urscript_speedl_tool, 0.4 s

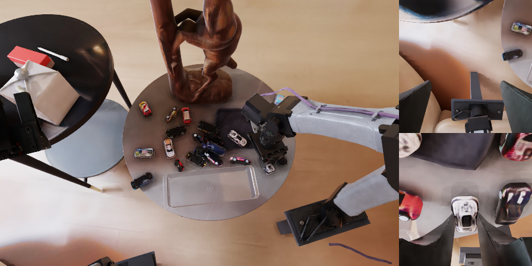R 213 716 243, 1 100 1, 94 -1 35, 27. L -341 419 169, -15 87 47, 96 1 28, 87. Camera 738, 0 90 43, 100 0 0

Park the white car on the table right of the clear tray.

speedl(in_tool([0.000, 0.000, 0.000, 0.00, 0.00, 0.00]), a=5) # right
rq_move(255) # right
speedl(in_tool([0.000, 0.000, 0.000, 0.00, 0.00, 0.00]), a=5) # left
rq_move(0) # left
